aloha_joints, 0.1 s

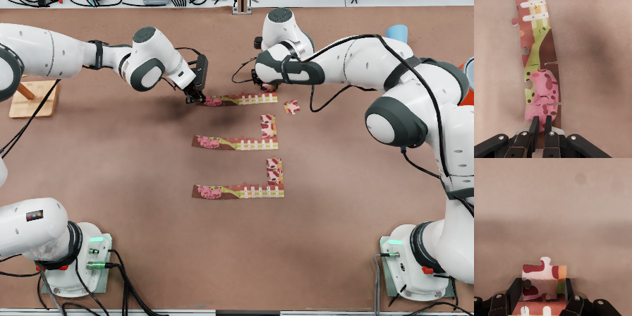R joints 34 53 1 -77 0 130 33, 598 -96 10, -1 0 -100, 5 -100 0, 56. L joints 16 52 -46 -111 33 152 51, 540 158 16, -3 -37 -93, -100 9 0, 12. Camera -87 6 1038, 35 2 -94, 1 -100 -2
[0.275, 0.911, -0.810, -1.934, 0.568, 2.656, 0.884, 0.13, 0.601, 0.933, 0.021, -1.335, 0.005, 2.267, 0.577, 0.63]

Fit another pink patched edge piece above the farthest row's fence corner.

[0.270, 0.910, -0.801, -1.938, 0.574, 2.660, 0.881, 0.14, 0.606, 0.941, 0.018, -1.319, 0.002, 2.254, 0.586, 0.63]
